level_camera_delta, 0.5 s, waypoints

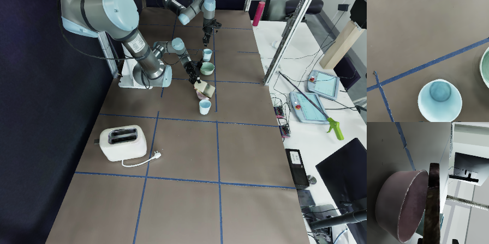R 108 915 975, 39 24 -89, 29 -95 -13, 37. L 192 860 1376, 5 99 10, -42 11 -90, 40. Camera 1015, 1 82 58, 100 -1 0

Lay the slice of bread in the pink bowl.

R500501500499500500550 L500500500500500500499
